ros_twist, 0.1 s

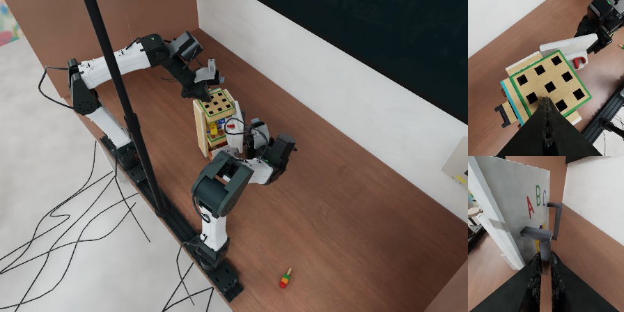R 345 -34 179, 22 94 -26, 97 -23 -1, 11. L 294 117 286, 41 -40 -82, -70 -71 0, 0. Camera -168 -549 1070, 38 44 -81, 76 -65 0

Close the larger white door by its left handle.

right_twist: {linear: {x: -0.045, y: 0.011, z: 0.032}, angular: {x: 0.01, y: -0.09, z: -0.01}}
right_gripper: {position: 0.000}
left_twist: {linear: {x: 0.000, y: 0.000, z: 0.000}, angular: {x: 0.00, y: 0.00, z: 0.00}}
left_gripper: {position: 0.000}
